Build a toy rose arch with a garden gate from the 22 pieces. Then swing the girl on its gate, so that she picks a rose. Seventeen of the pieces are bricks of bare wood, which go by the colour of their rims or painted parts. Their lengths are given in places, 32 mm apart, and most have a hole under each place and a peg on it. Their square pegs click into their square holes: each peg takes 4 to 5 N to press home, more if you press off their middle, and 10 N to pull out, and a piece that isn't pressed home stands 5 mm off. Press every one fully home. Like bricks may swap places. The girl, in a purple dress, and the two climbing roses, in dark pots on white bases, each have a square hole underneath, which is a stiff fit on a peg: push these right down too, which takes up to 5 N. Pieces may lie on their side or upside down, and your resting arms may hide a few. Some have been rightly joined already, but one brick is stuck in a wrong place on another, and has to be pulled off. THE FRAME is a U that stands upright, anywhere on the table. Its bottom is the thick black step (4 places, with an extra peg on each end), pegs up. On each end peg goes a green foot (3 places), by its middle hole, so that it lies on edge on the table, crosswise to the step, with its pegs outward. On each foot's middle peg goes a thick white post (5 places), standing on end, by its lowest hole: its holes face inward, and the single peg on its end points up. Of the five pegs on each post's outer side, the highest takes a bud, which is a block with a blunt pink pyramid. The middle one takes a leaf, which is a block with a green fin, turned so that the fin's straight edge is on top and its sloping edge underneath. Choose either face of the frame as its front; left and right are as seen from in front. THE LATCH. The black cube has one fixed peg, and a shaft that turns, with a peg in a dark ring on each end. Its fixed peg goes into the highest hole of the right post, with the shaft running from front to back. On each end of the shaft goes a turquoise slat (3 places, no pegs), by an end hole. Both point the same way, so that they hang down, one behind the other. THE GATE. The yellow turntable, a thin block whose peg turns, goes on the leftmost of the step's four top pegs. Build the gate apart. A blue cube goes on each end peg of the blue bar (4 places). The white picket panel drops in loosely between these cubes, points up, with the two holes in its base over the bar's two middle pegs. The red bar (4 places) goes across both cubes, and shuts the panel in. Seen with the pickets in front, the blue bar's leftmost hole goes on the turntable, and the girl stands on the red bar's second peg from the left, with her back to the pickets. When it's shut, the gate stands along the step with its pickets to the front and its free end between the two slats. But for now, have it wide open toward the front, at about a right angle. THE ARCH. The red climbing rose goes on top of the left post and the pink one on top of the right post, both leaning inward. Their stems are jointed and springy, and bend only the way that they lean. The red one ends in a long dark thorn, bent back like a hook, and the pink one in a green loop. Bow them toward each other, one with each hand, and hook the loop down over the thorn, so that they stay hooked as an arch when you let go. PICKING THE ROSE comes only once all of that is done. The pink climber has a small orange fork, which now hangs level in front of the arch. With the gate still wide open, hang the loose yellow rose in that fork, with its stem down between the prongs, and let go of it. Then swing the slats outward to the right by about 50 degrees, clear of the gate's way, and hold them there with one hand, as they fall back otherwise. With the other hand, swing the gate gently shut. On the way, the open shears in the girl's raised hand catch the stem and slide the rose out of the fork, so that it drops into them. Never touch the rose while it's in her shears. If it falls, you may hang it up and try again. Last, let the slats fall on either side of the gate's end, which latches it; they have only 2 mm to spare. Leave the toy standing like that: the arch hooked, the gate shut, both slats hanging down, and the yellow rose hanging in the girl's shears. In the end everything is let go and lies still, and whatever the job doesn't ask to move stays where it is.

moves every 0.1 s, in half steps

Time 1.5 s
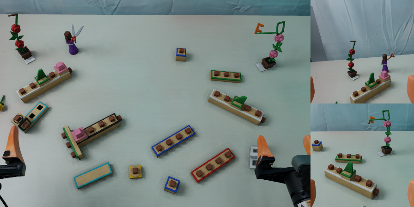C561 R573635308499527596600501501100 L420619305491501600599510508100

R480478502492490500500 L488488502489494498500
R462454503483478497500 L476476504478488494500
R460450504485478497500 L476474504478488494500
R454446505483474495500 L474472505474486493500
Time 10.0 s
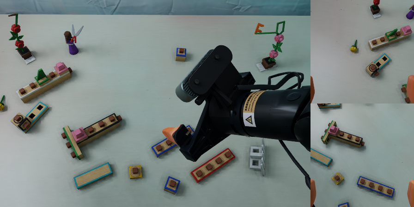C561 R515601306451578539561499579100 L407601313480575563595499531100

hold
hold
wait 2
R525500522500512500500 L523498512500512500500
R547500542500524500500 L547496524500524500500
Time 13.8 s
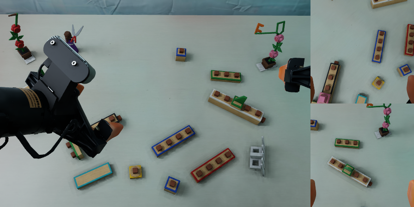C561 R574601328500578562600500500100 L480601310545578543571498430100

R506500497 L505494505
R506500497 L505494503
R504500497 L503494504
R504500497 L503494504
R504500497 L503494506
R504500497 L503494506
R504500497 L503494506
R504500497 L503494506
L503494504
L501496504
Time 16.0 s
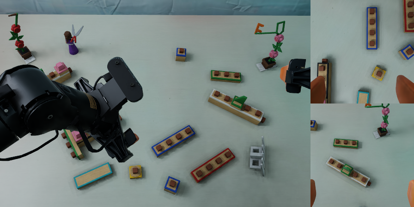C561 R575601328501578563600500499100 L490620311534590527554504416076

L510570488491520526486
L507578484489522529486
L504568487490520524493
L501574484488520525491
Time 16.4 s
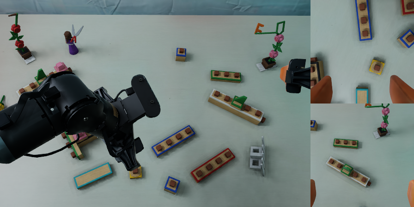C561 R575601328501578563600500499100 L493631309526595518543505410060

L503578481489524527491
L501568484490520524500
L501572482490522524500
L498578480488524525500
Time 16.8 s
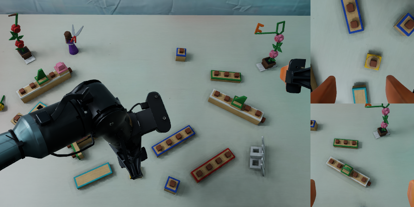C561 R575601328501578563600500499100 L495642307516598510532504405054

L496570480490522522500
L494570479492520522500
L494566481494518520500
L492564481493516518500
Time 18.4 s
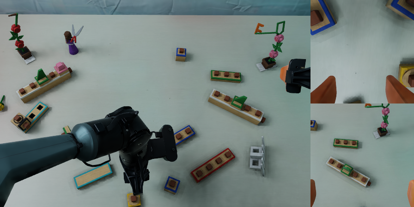C561 R575601328501578563600500499100 L496665302502600500515500401054

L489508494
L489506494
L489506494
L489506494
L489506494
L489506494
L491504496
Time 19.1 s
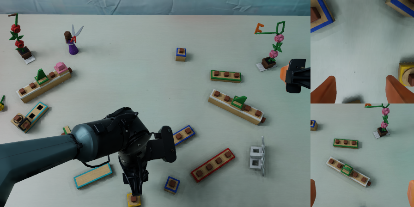C561 R575601328501578563600500499100 L495665301502600499515499401054

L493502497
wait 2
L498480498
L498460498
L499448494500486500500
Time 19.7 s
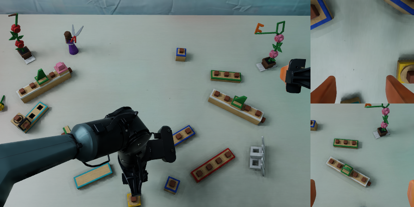C561 R575601328501578563600500499100 L495664301501600499515499401054

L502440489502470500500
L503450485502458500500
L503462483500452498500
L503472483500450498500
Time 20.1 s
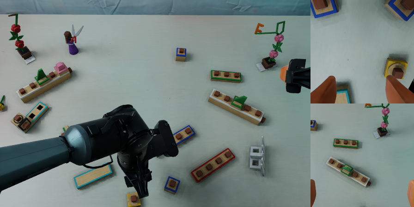C561 R575601328501578563600500499100 L495658299500600499535499406054

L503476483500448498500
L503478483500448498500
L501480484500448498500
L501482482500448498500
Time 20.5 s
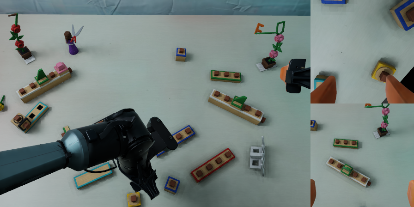C561 R575601328501578563600500499100 L495657297500600499559499420054

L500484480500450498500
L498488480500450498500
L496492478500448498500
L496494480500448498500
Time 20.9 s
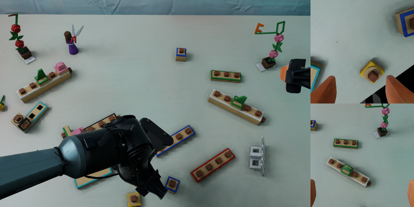C561 R575601328501578563600500499100 L494656294500600499579500439054

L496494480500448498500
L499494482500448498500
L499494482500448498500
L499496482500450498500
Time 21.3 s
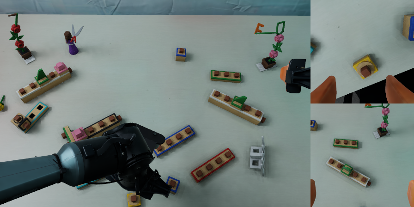C561 R575601328501578563600500499100 L492657290499600499593501463054

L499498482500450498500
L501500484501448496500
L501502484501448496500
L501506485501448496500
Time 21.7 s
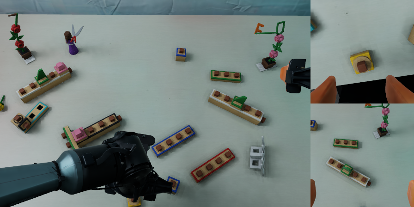C561 R575601328501578563600500499100 L491658287498600499599502490054

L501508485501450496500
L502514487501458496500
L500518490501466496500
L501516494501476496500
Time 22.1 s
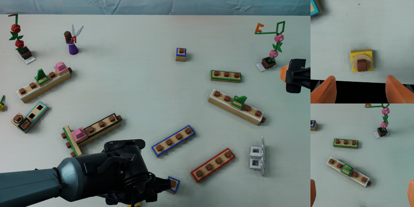C561 R575601328501578563600500499100 L490661285499600499599501511054

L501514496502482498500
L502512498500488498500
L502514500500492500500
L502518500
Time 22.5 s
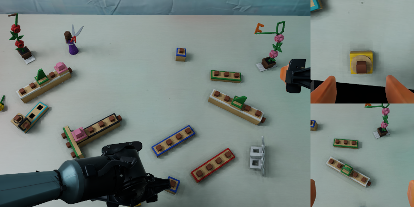C561 R575601328501578563600500499100 L490663284500600500599500516054

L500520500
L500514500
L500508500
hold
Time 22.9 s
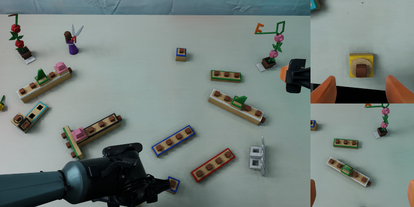C561 R575601328501578563600500499100 L490665284500600500599500517054

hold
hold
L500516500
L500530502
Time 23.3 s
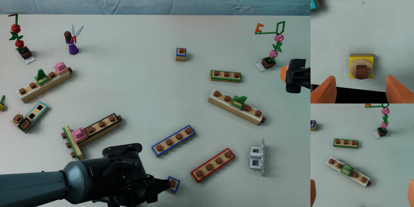C561 R575601328501578563600500499100 L490667284499600500598501518054

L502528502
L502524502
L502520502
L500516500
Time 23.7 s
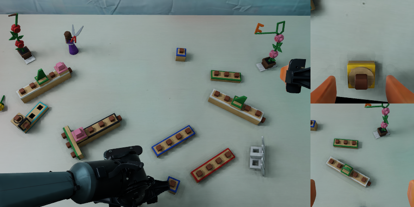C561 R575601328501578563600500499100 L490671284499600500598501518054

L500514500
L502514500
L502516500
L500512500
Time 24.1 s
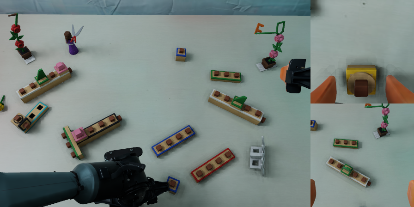C561 R575601328501578563600500499100 L490674284499600500598501518054

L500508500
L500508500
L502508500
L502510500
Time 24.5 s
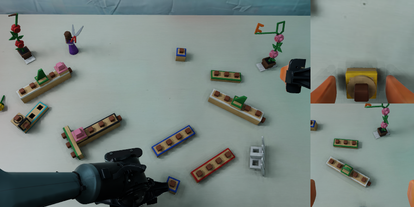C561 R575601328501578563600500499100 L490675285499600500598501518054

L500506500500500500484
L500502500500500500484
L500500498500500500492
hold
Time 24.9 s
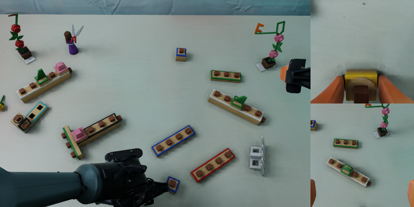C561 R575601328501578563600500499100 L490675284499600500598501518038

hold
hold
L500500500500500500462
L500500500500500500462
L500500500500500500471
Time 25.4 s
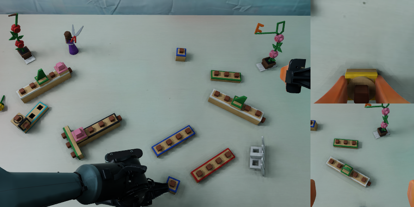C561 R575601328501578563600500499100 L490676284499600500598501518030

L500500500500500500471
L500500500500500500471
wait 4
L500478500
L500458500
L505434517502510498490
L509414535501520496490
L509422557503536495490
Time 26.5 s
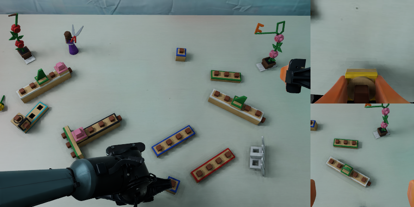C561 R575601328501578563600500499100 L491667287500600500599500512030

L504436575504546497490
L499450580504550499490
L493458583504552499490
L487468584504552501490
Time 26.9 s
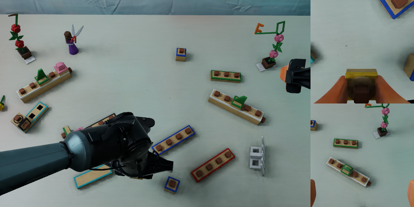C561 R575601328501578563600500499100 L493660300502600501599498486030

L483474585504554501490
L479476583504554501490
L475476584505554503490
L471480583505552503490
